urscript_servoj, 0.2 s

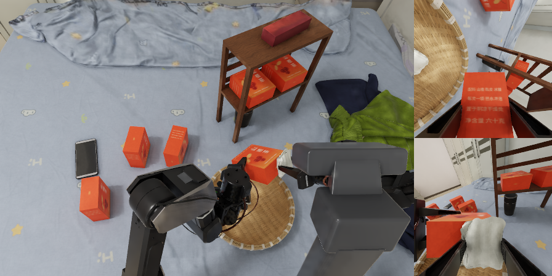R joints 45 92 -39 -34 -5 0, 321 -59 221, 57 60 -56, 62 -77 -18, 42. L joints -51 106 -26 -70 27 -112, 328 51 185, 81 -41 -42, 54 24 80, 49. Camera 0 194 876, 53 -4 -85, -4 -100 2
servoj([0.7874, 1.6015, -0.6727, -0.5905, -0.0956, 0.0045]) # right
rq_move(141) # right
servoj([-0.8914, 1.8429, -0.4588, -1.2283, 0.4652, -1.9572]) # left
rq_move(122) # left

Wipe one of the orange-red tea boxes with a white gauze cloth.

servoj([0.7769, 1.5961, -0.6687, -0.5886, -0.0998, 0.0036]) # right
rq_move(255) # right
servoj([-0.8862, 1.8437, -0.4564, -1.2329, 0.4501, -1.9563]) # left
rq_move(238) # left
